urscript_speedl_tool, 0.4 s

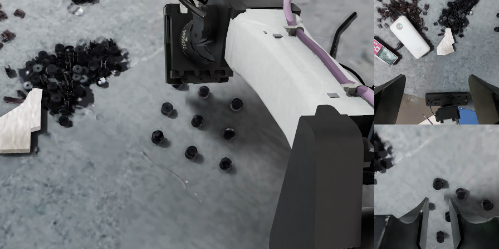R 131 627 379, -6 89 44, 99 0 14, 28. L -122 373 325, 13 88 45, 96 0 -28, 87. Camera 677, 19 89 43, 98 -21 0

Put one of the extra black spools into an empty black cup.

speedl(in_tool([-0.016, 0.001, 0.025, 0.00, -0.07, 0.00]), a=5) # right
rq_move(172) # right
speedl(in_tool([0.000, 0.000, 0.000, 0.00, 0.00, 0.00]), a=5) # left
rq_move(0) # left
